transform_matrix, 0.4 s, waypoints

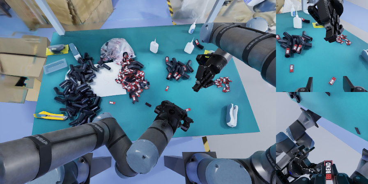R 345 -266 178, -73 64 -24, -31 -62 -72, 13. L 249 -173 180, 59 -54 -60, -59 -80 13, 52. Camera 82 -2 761, 39 0 -92, -1 -100 0
right matrix: 0.612 -0.307 -0.729 0.345 0.452 -0.620 0.641 -0.266 -0.649 -0.722 -0.241 0.178; gripper: 0.013
left matrix: 0.549 -0.592 0.591 0.249 -0.278 -0.795 -0.539 -0.173 0.789 0.131 -0.601 0.180; gripper: 0.052

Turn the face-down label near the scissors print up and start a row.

right matrix: 0.635 -0.553 -0.539 0.385 -0.294 -0.819 0.494 -0.357 -0.714 -0.155 -0.682 0.118; gripper: 0.000
left matrix: 0.646 -0.735 0.205 0.209 -0.707 -0.678 -0.202 -0.183 0.287 -0.015 -0.958 0.110; gripper: 0.058
